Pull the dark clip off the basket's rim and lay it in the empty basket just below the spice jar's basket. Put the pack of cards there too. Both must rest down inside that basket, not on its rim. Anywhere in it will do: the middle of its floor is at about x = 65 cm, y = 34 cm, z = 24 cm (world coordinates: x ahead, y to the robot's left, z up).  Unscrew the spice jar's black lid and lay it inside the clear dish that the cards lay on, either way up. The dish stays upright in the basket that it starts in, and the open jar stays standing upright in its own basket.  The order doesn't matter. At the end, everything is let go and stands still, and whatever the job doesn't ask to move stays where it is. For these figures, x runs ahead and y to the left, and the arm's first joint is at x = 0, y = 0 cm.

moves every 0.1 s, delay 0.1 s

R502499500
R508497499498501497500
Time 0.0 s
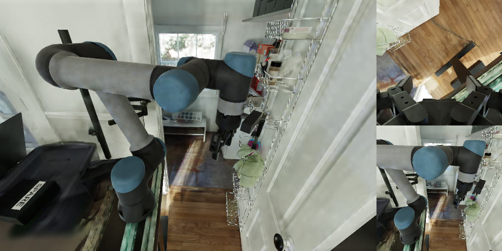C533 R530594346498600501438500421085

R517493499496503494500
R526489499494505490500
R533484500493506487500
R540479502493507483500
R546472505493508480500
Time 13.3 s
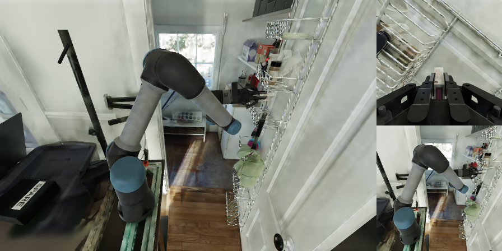C533 R597571424599489487500577437014

R516504499497500503490
R512507502494500507490
R509511506490500511490
R504510505491500511490
R503509505491500510490
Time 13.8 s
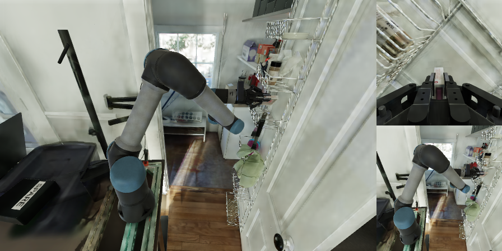C533 R603575426599499488492570429013

R503509505491499511490
R503508505491499510490
R503507505491499510490
R503509506490500511490
R502506505492500510490
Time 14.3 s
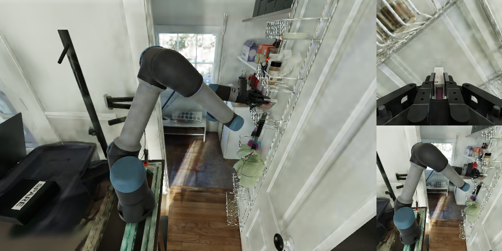C533 R605580429598514488482557420013

R502506505492500510490
R503507506490500511490
R502505505491500509490
R501501502496500504490
R499500499
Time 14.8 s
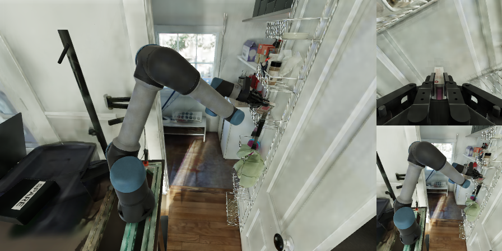C533 R606585431595528485474542413013

R499500499500500500523
R499500499500500500523
R500500499500500500523
R500500499500500500512
hold
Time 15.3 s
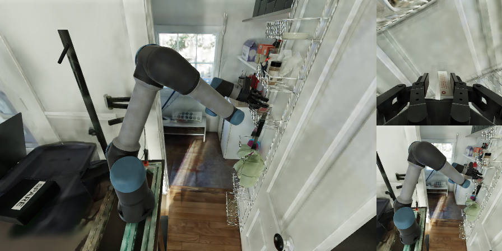C533 R606585432595528486474542413036

hold
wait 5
R498499494
R497499490
R497499491
R498499493
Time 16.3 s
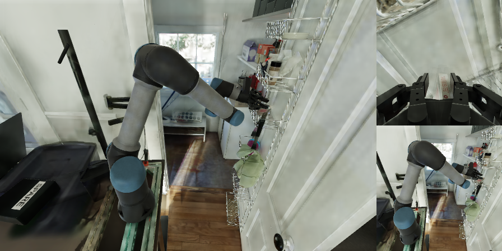C533 R605585429595529486474542413036

R497499492
R497499491
R497499492
R497498493
R497498493
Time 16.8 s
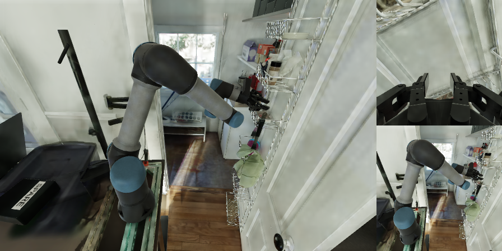C533 R604585426595529486474542413036

R494494494
R491490495
R492491497
R492492498
R491491499
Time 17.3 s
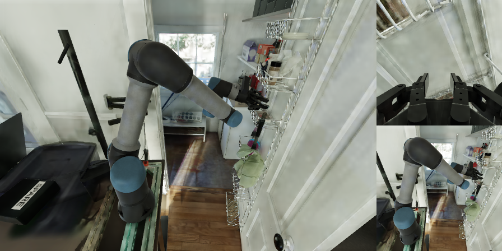C533 R601582423595529486474542413036

R491491499
R495495500
hold
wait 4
R495495503498500498500
R481481509494500493500
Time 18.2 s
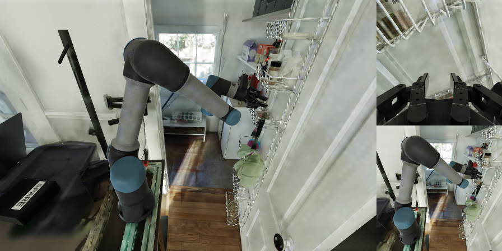C533 R599580423595528486474542413036

R463466515489500487500
R449460517487502484500
R447465513488503486500
R461478508492503491500
R482491503496501496500
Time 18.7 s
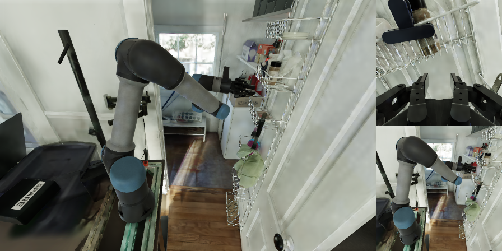C533 R581565429598507480479532408036

R496498501
hold
hold
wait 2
R501495502499500498500
R501479506495500495500
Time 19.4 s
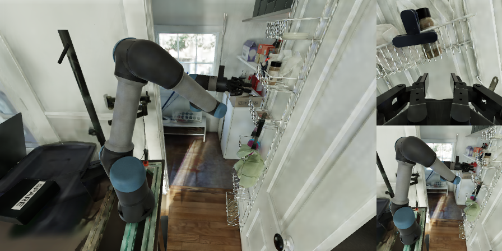C533 R578563429598505480479530407036

R499459510491500490500
R496445512489501487500
R493443511489502486500
R492451508490503488500
R494468505493503492500
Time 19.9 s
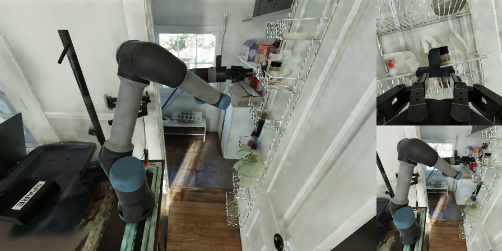C533 R576543433597486479482520404036

R497486503497501497500
R500497501
R500501501
hold
hold
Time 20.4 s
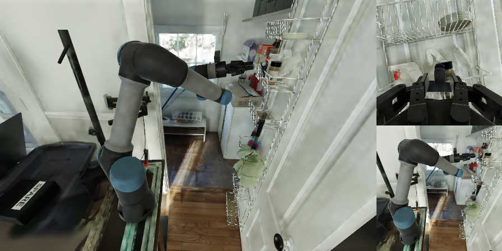C533 R575538434596480478482517403036

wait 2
R506499498
R511498497
R512497497
R512498497500500500507
R514498497500500500507
R513498497500500500506
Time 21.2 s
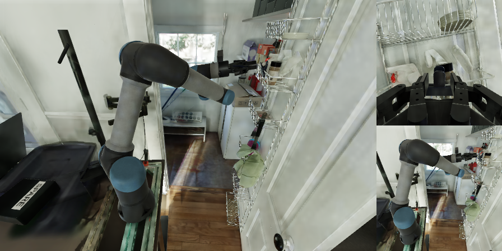C533 R579537433596480478482517403039

R513498498
R514498497
R512498498
R511498498
R511498498
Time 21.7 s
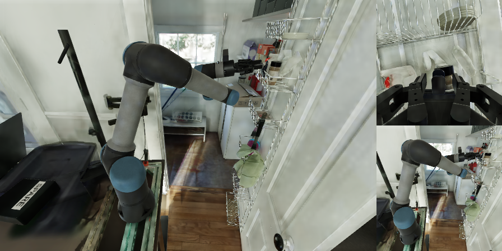C533 R584536432596480478482517403042

R510499498
R507500499
R505500500
R504500500500500500460
R502500500500500500460
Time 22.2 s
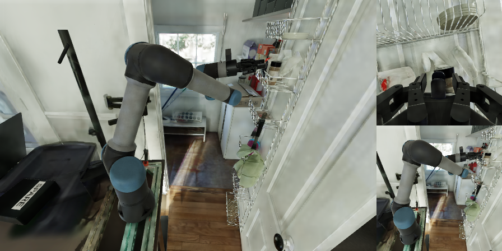C533 R587535431596480478482517403042

R501501500500500500460
R501501500500500500475
R501501500500500500478
R501501500500500500478
R501501500500500500478
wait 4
R501496499
R501491499
R501486498
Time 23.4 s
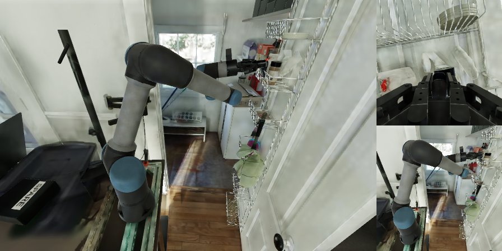C533 R588535431596480478482517403022

R499483497
R498481495
R497480495
R497478495
R497477495
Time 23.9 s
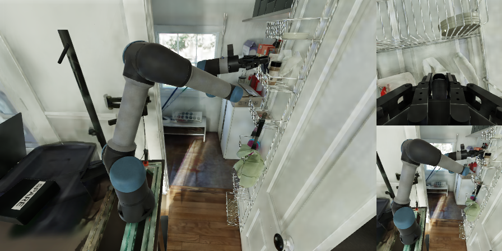C533 R588531430596481479482516403022

R497483496
R497488497
R497493498
R497494498
R497494498
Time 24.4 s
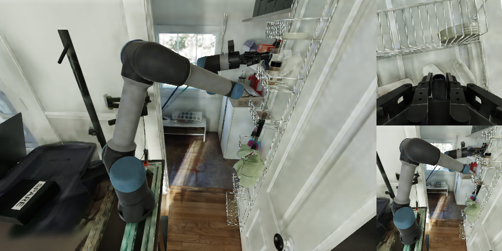C533 R588526430596481479482516403022

R498495499
R498496499
R499498500
hold
hold
